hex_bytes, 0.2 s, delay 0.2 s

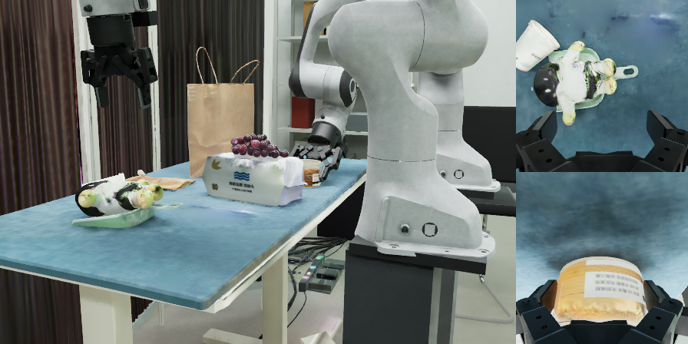R 130 256 1280, -40 71 -59, 83 0 -56, 80. L -245 46 900, 7 98 16, 92 0 -40, 85. Camera 279, 0 19 98, 100 0 0

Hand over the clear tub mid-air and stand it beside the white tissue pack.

79880579D7F980080184F8728427E180C856803004
